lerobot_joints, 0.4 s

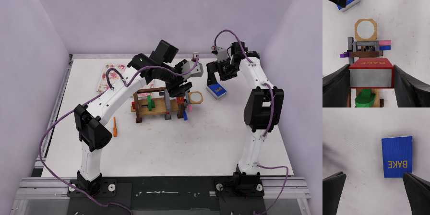R joints 0 122 109 -51 -23 -20, 485 -252 121, 41 38 -83, 47 -87 -17, 86. L joints -42 114 123 -57 25 35, 331 -67 268, 18 -73 -66, -98 -11 -14, 62. Camera -189 24 952, 53 -1 -85, 0 -100 0
{"right_j1.pos": 0.2, "right_j2.pos": 122.4, "right_j3.pos": 109.1, "right_j4.pos": -51.2, "right_j5.pos": -22.9, "right_j6.pos": -20.5, "right_grip.pos": 99, "left_j1.pos": -42.5, "left_j2.pos": 113.6, "left_j3.pos": 123.5, "left_j4.pos": -57.0, "left_j5.pos": 24.6, "left_j6.pos": 34.9, "left_grip.pos": 72}

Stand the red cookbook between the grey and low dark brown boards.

{"right_j1.pos": -0.2, "right_j2.pos": 126.6, "right_j3.pos": 109.1, "right_j4.pos": -47.0, "right_j5.pos": -18.0, "right_j6.pos": -28.3, "right_grip.pos": 100, "left_j1.pos": -40.9, "left_j2.pos": 117.5, "left_j3.pos": 125.4, "left_j4.pos": -61.3, "left_j5.pos": 28.3, "left_j6.pos": 32.6, "left_grip.pos": 24}
